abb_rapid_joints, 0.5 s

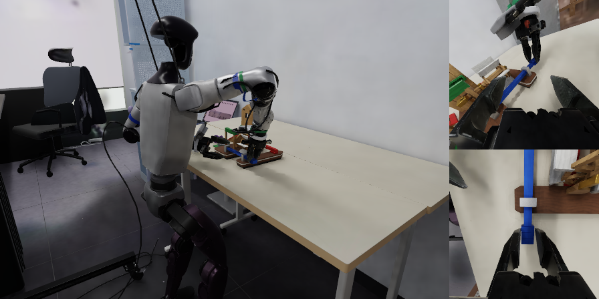R joints -105 -69 121 -20 60 26 29, 240 -129 49, 0 28 -96, 100 -6 -2, 20. L joints 13 29 -40 -28 18 -5 -7, 186 -31 69, 63 -77 -11, -73 -54 -41, 74. Camera -405 -848 424, 55 76 -33, 81 -59 0
T_ROB_R: MoveAbsJ [-105.1,-69.3,121.3,-19.9,59.7,25.9,28.7], vmax, fine, tool0;
T_ROB_R: g_MoveTo 19.9;
T_ROB_L: MoveAbsJ [13.0,28.6,-40.3,-28.1,18.0,-4.7,-7.2], vmax, fine, tool0;
T_ROB_L: g_MoveTo 73.5;

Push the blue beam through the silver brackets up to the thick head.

T_ROB_R: MoveAbsJ [-105.9,-65.2,119.5,-20.8,64.2,29.3,24.9], vmax, fine, tool0;
T_ROB_R: g_MoveTo 8.6;
T_ROB_L: g_MoveTo 74.5;
